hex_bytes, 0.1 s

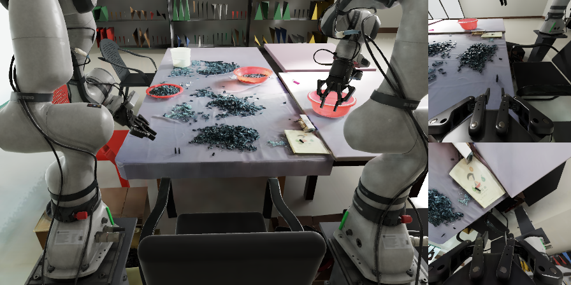R 431 452 1060, -29 89 -35, 80 2 -60, 47. L -254 589 1094, 75 66 3, 2 2 -100, 33. Camera 680, 0 50 87, 100 0 0

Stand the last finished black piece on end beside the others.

85C7A78518C579F91786F7EE8077E77FC8027F5A31
